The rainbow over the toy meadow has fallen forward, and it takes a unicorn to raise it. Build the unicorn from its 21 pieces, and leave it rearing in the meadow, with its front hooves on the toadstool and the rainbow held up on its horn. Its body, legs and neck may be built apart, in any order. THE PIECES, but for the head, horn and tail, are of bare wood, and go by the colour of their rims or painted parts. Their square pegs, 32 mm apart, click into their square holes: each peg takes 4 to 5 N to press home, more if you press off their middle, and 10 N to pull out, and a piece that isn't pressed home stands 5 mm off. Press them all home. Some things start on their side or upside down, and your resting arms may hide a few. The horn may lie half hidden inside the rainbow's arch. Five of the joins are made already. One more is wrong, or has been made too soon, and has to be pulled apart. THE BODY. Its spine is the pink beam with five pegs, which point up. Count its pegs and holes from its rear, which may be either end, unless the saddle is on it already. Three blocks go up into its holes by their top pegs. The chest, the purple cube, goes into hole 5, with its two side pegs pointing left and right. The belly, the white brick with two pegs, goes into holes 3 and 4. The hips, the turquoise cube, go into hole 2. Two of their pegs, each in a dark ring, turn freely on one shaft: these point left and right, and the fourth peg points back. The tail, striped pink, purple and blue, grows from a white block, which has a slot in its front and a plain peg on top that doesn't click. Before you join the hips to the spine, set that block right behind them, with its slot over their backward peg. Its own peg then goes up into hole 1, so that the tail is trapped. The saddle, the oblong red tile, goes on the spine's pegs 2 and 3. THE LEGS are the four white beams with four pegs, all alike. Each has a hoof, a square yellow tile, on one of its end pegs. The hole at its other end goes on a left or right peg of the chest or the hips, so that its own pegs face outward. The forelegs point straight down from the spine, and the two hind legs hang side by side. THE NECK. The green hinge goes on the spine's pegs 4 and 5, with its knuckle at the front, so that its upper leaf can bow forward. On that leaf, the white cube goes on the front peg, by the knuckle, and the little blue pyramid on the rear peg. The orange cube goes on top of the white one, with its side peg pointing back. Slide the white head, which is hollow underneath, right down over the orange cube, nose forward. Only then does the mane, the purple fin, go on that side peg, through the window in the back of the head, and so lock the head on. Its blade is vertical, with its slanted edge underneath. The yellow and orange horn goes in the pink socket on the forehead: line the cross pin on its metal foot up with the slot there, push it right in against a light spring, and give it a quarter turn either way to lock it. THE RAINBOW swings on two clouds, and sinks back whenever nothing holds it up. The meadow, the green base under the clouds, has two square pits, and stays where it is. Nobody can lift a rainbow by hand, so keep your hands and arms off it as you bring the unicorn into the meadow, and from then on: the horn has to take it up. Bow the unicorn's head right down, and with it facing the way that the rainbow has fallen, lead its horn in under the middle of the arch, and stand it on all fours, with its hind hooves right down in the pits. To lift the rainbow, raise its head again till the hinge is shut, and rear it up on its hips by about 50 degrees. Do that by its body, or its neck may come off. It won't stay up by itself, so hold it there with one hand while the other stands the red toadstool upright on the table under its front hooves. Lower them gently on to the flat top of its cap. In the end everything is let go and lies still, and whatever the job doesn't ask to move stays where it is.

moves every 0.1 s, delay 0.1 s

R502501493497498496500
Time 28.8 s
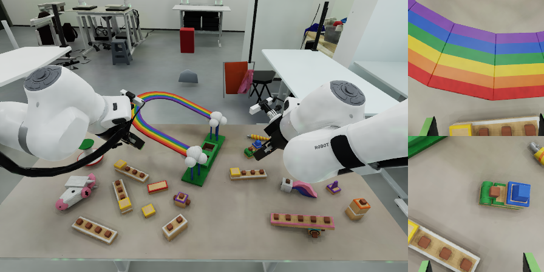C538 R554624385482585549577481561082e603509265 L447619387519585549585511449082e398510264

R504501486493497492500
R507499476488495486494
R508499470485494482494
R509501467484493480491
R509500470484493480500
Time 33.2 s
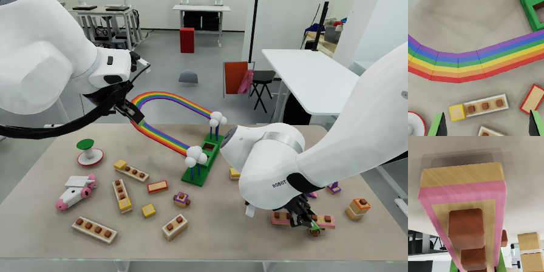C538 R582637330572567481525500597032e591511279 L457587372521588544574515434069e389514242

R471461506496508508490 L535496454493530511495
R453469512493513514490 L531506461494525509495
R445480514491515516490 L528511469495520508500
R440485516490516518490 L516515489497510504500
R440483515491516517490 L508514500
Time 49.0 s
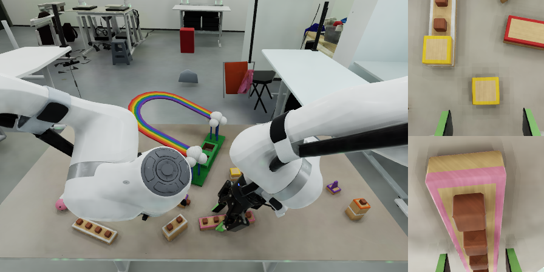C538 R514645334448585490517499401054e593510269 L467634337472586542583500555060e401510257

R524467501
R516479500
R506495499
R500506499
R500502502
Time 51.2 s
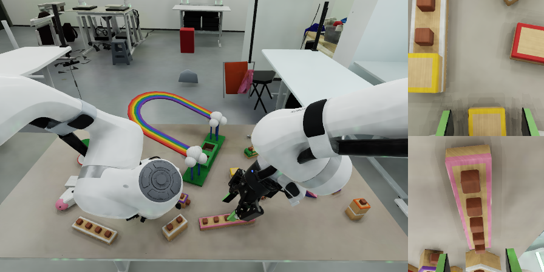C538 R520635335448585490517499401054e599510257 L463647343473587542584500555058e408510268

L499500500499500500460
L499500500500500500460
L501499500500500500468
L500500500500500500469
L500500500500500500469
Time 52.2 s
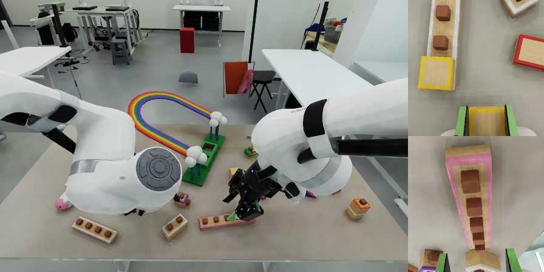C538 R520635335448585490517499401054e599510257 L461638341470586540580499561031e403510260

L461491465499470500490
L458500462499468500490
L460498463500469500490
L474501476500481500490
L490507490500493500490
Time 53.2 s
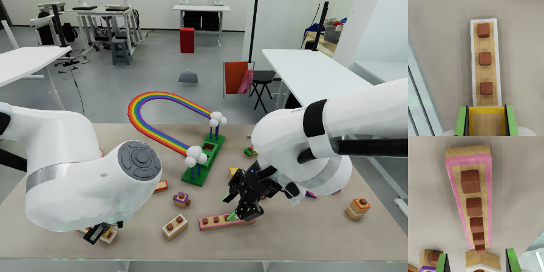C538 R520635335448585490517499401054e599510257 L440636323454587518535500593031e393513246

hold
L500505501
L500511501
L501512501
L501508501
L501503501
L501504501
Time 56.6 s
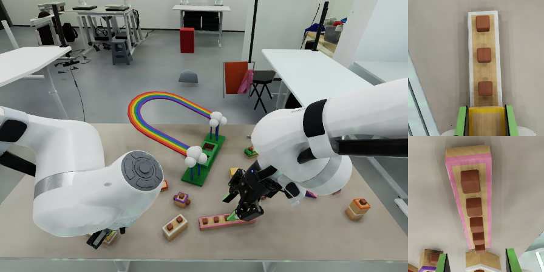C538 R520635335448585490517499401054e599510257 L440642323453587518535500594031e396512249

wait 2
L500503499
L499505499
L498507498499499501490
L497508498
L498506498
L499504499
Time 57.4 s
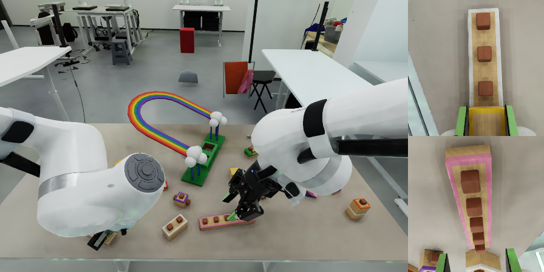C538 R520635335448585490517499401054e599510257 L440643323452586517535501594031e398511251

L499504499
L499504499
L500502501
L502500502501500499490
L502500502
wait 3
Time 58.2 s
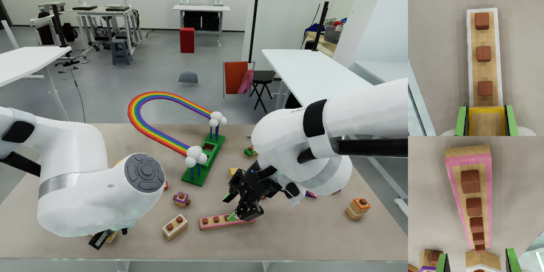C538 R520635335448585490517499401054e599510257 L440643323453586518535500594031e398511251

L499500500500500500522
L499500500500500500522
L500500500500500500522
L500500500500501500516
L505491498500501500508
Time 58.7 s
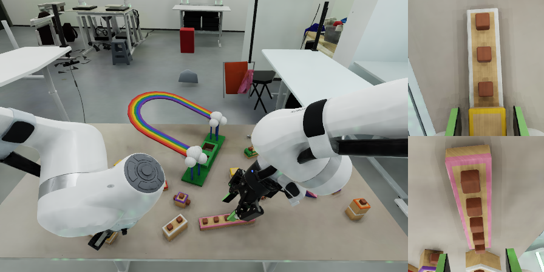C538 R520635335448585490517499401054e599510257 L440643323453586518535500594049e397512250

L509482496
L516469493
L519464491
L512478494
L503494497
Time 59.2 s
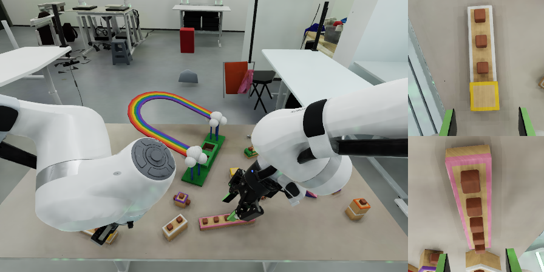C538 R520635335448585490517499401054e599510257 L447631321453586519536499593053e394513246

L498504500
hold
hold
hold
hold
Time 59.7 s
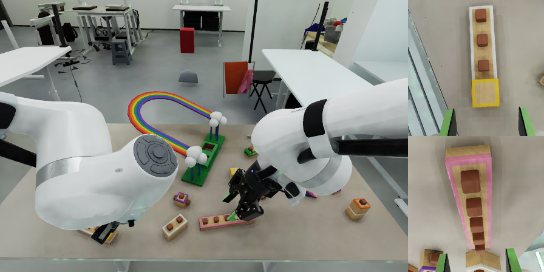C538 R520635335448585490517499401054e599510257 L447631321453586518535499593053e394513245

hold
L504500509499495495500
L507500518499491490500
L512500534499486482500
L515500541500483477500
L517499545500481475500
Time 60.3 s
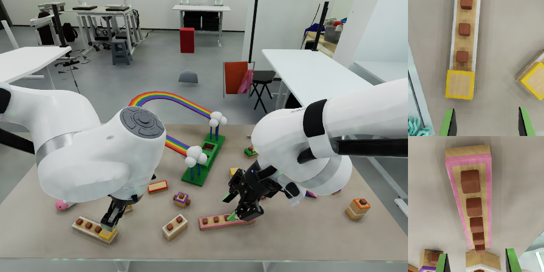C538 R520635335448585490517499401054e599510257 L451631330468594511519495598053e395512249

L517500544500481476500
L519500543499482477500
L518499544499482476500
L518500544500482477500
L518502543500482477500
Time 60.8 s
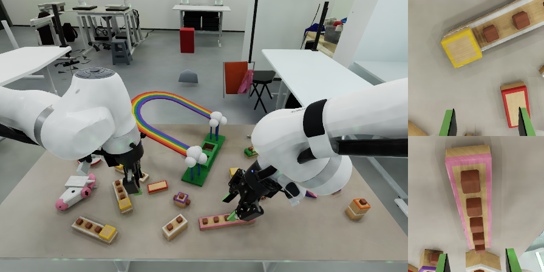C538 R520635335448585490517499401054e599510257 L459630354509599506480496598053e397510259

L515508525500490486500
L509512510500498494500
L505506499
hold
L498499501
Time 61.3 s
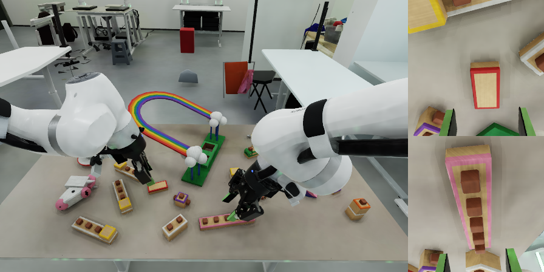C538 R520635335448585490517499401054e599510257 L464633363525597508468501595053e400510269

hold
hold
hold
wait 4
L505514501
L509528502
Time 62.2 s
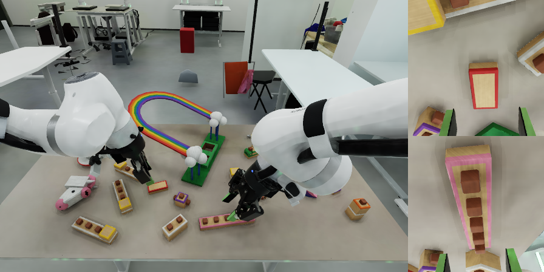C538 R520635335448585490517499401054e599510257 L464633363525597508468500595053e400510268

L510534504
L509528505
L506515503
L504511502
L502505501
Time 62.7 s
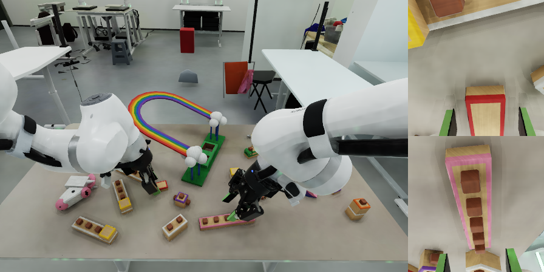C538 R520635335448585490517499401054e599510257 L467646364525597508468500595053e407511279

L502502501
hold
hold
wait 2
R509497507500504500500 L501500501500499501460
R518493514500507500500 L500500501500499501460
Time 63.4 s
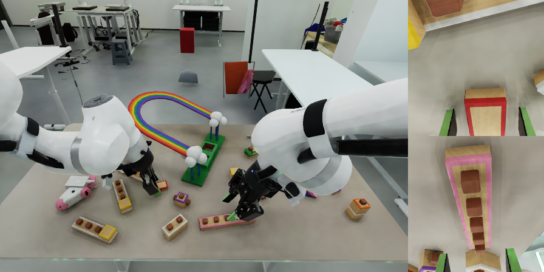C538 R521635335448585491516499401054e599510256 L468647364525597508468500595052e407512280

R533487525501510500500 L500500500500500501460
R540483531500513500500 L500501500500500500460
R545481534500514500500 L500500500500500500466
R543482533499514500500 L499500500500500500469
R543483533499514500500 L499490500500500500469
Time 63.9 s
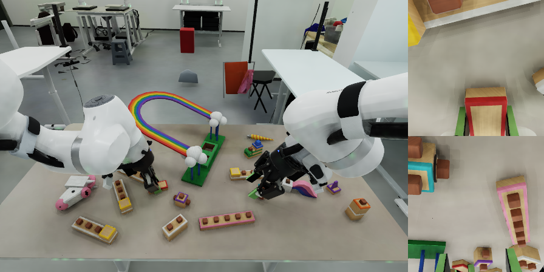C538 R537628348447585502496500400054e601511250 L468647364524597508467500594031e408512280

R542482534500514500500 L499479500500500500469
R533486527500510500500 L509462495
R524490519500507500500 L517454490500502500490
R510496508499504500500 L534458482500503500490
R504499503 L542466478499503500490
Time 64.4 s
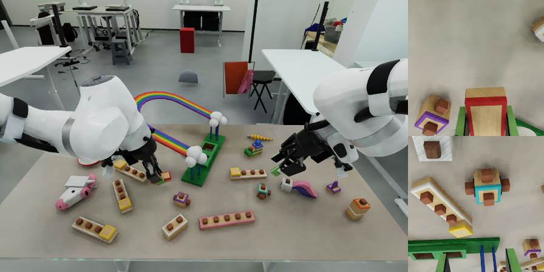C538 R556621363449585513474499403054e601512248 L472634363525596509469500595031e403510271

L551480474500504501490
L552487475500504501490
L553496475500503501490
L554500475500503500490
L554506475500503500490
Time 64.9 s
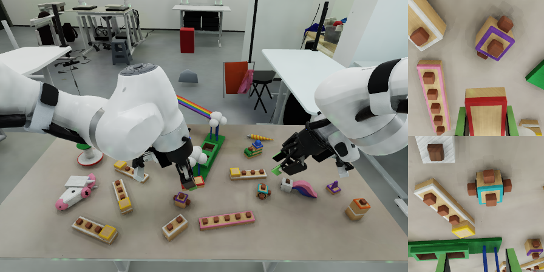C538 R557620364449585513473499404054e601512248 L500624348525597506477500597031e407511270

L553512476500503500490
L550522479500503500490
L548528480501503500490
L528524489
L512515497
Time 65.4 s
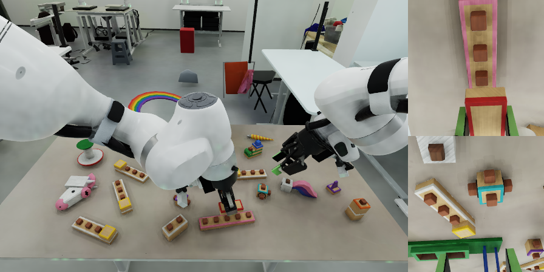C538 R557620364449585513473499404054e601512249 L526634335526597504483500599031e419514280

L499503503
hold
hold
hold
hold
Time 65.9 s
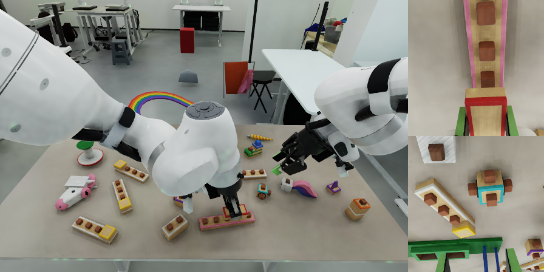C538 R557620364449585513473499404054e601512249 L527636335525597504483500598031e422515283

L497505501500501500490
L495511502
L497511502
L501506501
L502502499
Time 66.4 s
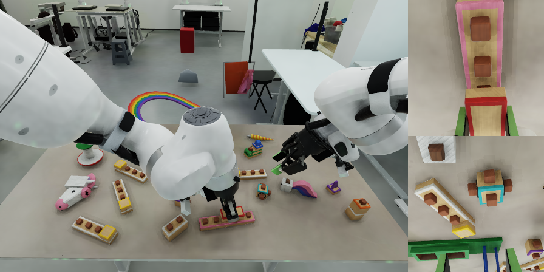C538 R557620364449585513473499404054e601512249 L526640336525597504483500599031e422515284

L501503500
L500506500
L500506500
L500504500
hold
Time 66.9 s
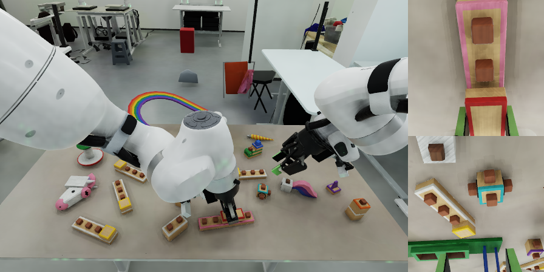C538 R557620364449585513473499404054e601512249 L526642335525597504484500599031e423516285

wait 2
L498504499499500501490
L496508498
L495511496499500502490
L493514495498500503490
L491516494498500504490
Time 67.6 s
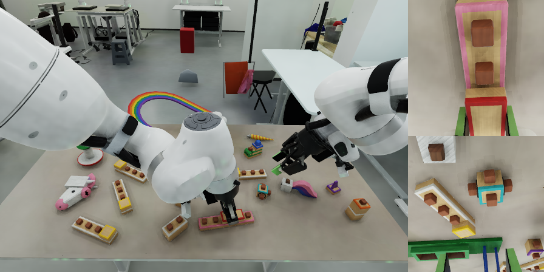C538 R557620364449585513473499404054e601512249 L526643335525597504483500599031e424516286

L490517494497501503490
L490517494498501503490
L490517494498501503490
L490517494498500503490
L490516494498500503490
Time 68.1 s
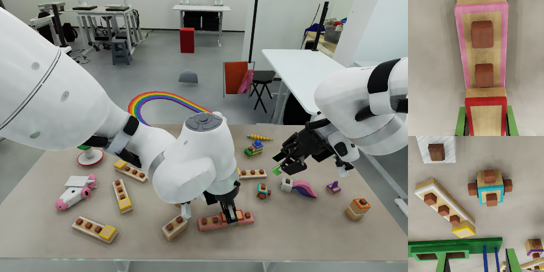C538 R557620364449585513473499404054e601512249 L526643335524597504484500599031e424516286

L493512496498500502490
L496508498499500501490
L499504500500500500490
L502500502501500499490
L502500502
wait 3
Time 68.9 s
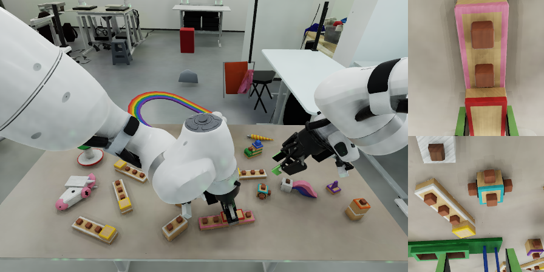C538 R557620364449585513473499404054e601512249 L526643336525597504484500599031e424517286

L499500500500500500522
L499500500500500500522
L499500500500500500522
L500500499500500500516
L498490499500500500508
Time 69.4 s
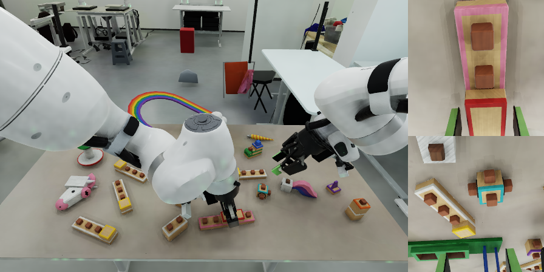C538 R557620364449585513473499404054e601512249 L526643336525597504483500599045e424517286

L495480499
L490466498
L488461497
L492476497
L497494498
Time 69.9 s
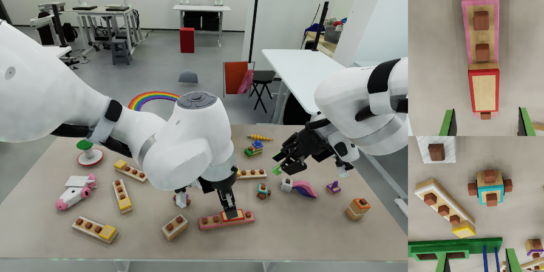C538 R557620364449585513473499404054e601512249 L523630335525597505483499599053e418513279

L500506500
L501502501
hold
hold
hold
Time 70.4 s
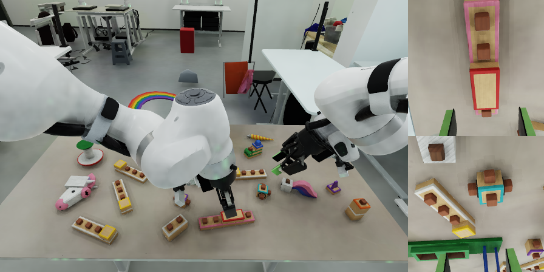C538 R557620364449585513473499404054e601512248 L523630335525597505483500599053e417513277

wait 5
R512501496500498499500
R524502492500495497500
R544503485500492495500
R554503480500491493500
R560505478499490493500
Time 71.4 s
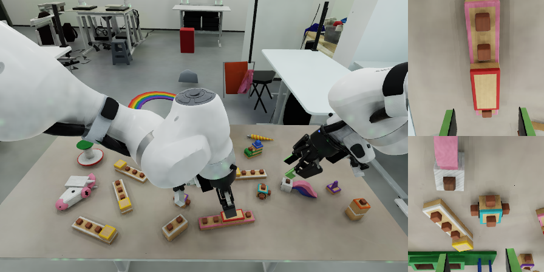C538 R566621362452587511479500402054e601512246 L523630335525597504483500599053e417513277

R558505478499490493500
R557505480499490493500
R557504479499490492500
R557504479499490493500
R558504480500490493500
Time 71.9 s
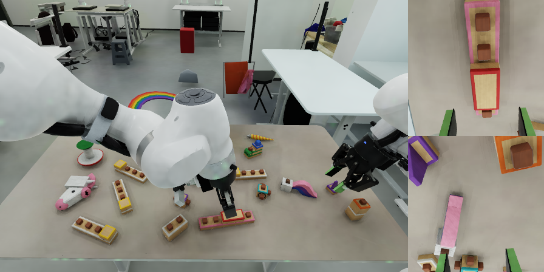C538 R599624350465594501499501400054e600514241 L523630335525597504483500599053e417513277

R556506480500490493500
R554508480499490493500
R530511488499494496500
R508513496
R495508501
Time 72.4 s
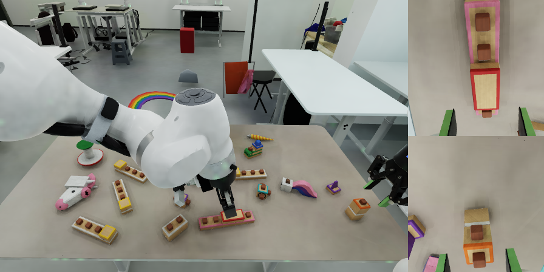C538 R623629342475597496513500401054e599513242 L523630335525597504483500599053e417513277

R498503499
R500498499
hold
hold
hold
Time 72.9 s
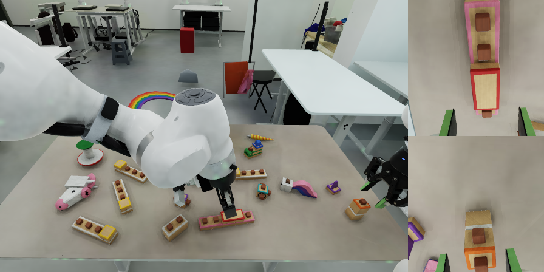C538 R622630342475597496514500401054e599513243 L523630335525597504483500599053e417513277

hold
hold
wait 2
R495516499
R490531498
R489537499
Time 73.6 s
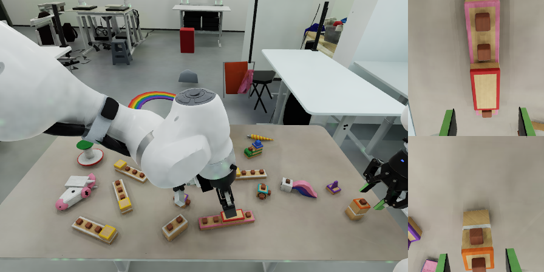C538 R621631342475597496514500401054e599513243 L523630335525597504483500599053e417513277

R492529501
R496515502
R497511501
R498505501
R499502501
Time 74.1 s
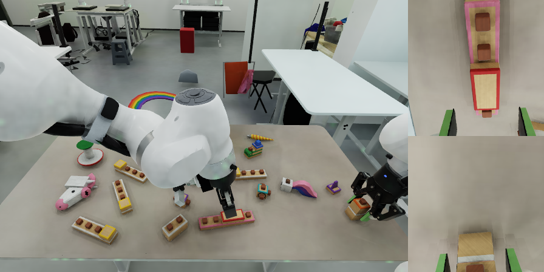C538 R618644341475597496514500401054e602511251 L523630335525597504483500599053e417513277

hold
hold
R500500501500501500460
R500500501500501500460
R500500501500500500460
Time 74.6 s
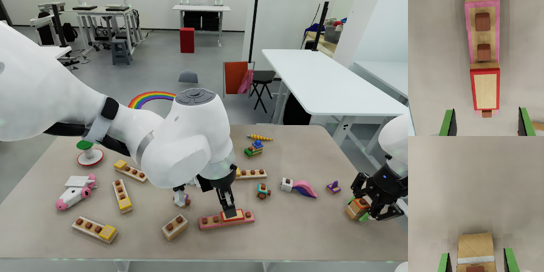C538 R617644341475597496513500401046e602511251 L523630335525597504483500599053e417513277

R500500501500500500460
R500500501500500500467
R500500500500500500468
R500489500500500500468
R500479500
